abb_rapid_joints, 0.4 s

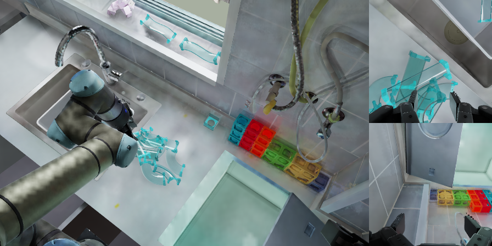R joints 44 -126 109 -96 -71 -42, 377 -285 628, 48 -3 -87, 1 100 -3, 88. L joints 96 -93 131 -136 -101 55, 414 336 309, 17 -17 -97, 76 65 2, 50. Camera 166 -47 1156, 39 27 -88, 56 -83 0
T_ROB_R: MoveAbsJ [43.9,-126.3,109.5,-96.5,-71.3,-41.7], vmax, fine, tool0;
T_ROB_R: g_MoveTo 87.6;
T_ROB_L: MoveAbsJ [96.1,-93.0,130.5,-136.5,-101.2,55.3], vmax, fine, tool0;
T_ROB_L: g_MoveTo 50.2;

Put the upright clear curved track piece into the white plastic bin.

T_ROB_L: MoveAbsJ [86.0,-94.8,131.7,-137.1,-99.1,45.3], vmax, fine, tool0;
T_ROB_L: g_MoveTo 50.4;
